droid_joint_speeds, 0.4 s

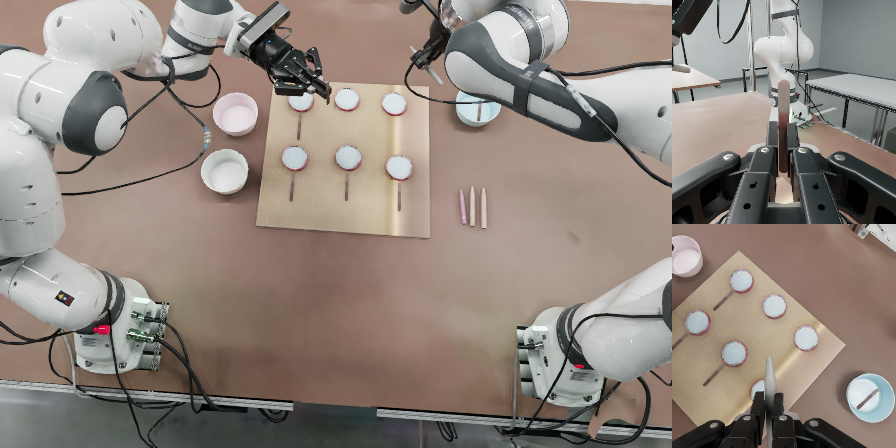R joints 44 -4 -6 -114 1 127 -8, 478 -141 376, 21 19 -96, 71 -70 2, 9. L joints -27 32 6 -100 -81 77 132, 427 59 326, -59 -81 0, -81 59 0, 7. Camera -150 0 1206, 31 2 -95, 7 -100 1

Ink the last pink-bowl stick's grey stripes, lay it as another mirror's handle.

[-0.02, -0.02, -0.01, -0.01, -0.02, 0.01, 0.04, 1.00, 0.00, 0.00, 0.00, 0.00, 0.00, 0.00, 0.00, 1.00]
